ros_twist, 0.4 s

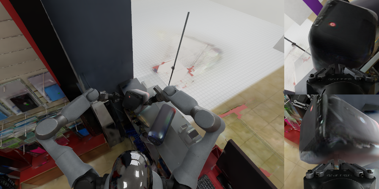R 601 -37 211, 20 59 -79, 86 -49 -15, 11. L 658 140 212, 40 -72 -56, -81 1 -59, 11. Camera -64 -28 1143, 64 1 -77, 4 -100 2

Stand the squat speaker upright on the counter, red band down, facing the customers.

right_twist: {linear: {x: 0.040, y: -0.016, z: 0.021}, angular: {x: 0.05, y: -0.03, z: -0.03}}
right_gripper: {position: 0.012}
left_twist: {linear: {x: 0.043, y: -0.015, z: 0.021}, angular: {x: -0.01, y: 0.00, z: -0.01}}
left_gripper: {position: 0.012}
